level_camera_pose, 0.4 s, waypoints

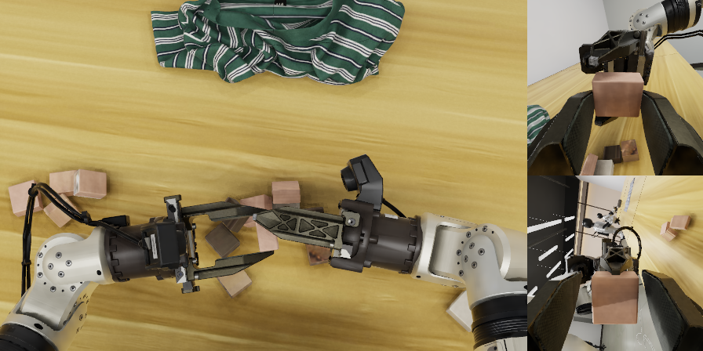R 3 605 165, -98 -1 19, 4 97 25, 47. L -5 611 154, 99 -10 13, 14 21 -97, 33. Camera 774, 0 95 32, 100 0 0
R501651291402499519504597525047 L499653288599490513514521403033

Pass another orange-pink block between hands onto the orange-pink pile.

R505653291401508513512594532047 L493654288599499516516518403000
